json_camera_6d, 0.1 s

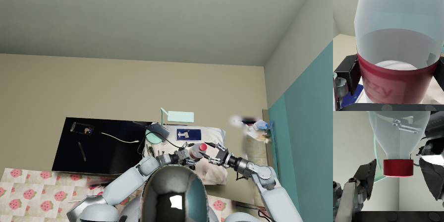R 182 183 1133, -81 -34 48, -54 76 -37, 55. L 180 213 1230, 90 -20 39, 33 89 -30, 73. Camera 1390, 0 -43 -90
{"right": {"position": [0.182, 0.183, 1.133], "rotation": [0.235, 0.556, 0.797, -0.537, 0.758, -0.370], "gripper": 0.055}, "left": {"position": [0.180, 0.213, 1.230], "rotation": [0.292, -0.403, -0.867, 0.330, 0.894, -0.305], "gripper": 0.073}}

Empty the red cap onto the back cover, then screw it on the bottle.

{"right": {"position": [0.179, 0.182, 1.128], "rotation": [0.363, 0.593, 0.719, -0.529, 0.766, -0.365], "gripper": 0.056}, "left": {"position": [0.167, 0.204, 1.228], "rotation": [0.414, -0.300, -0.859, 0.299, 0.936, -0.184], "gripper": 0.032}}
